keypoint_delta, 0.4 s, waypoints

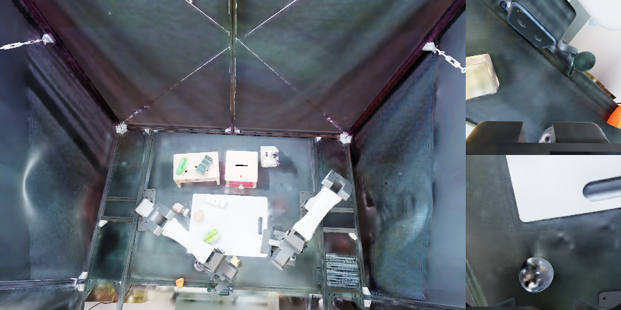R 247 1267 87, -6 100 -4, 21 5 98, 72. L -121 1308 54, -16 97 -17, -78 -23 -59, 3. Camera 1345, 0 92 39, 100 0 0

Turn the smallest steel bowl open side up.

R496506484508504506518495513 L499517501488496500480496495
